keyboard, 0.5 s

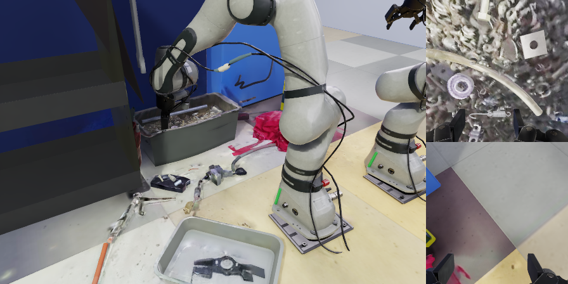R 778 269 1284, 5 88 47, 99 1 -11, 89. L -203 634 1064, -10 99 -1, 8 0 -100, 62. Camera 724, 0 54 84, 100 0 0

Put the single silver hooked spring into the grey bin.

L> d1 r34 w1 x1
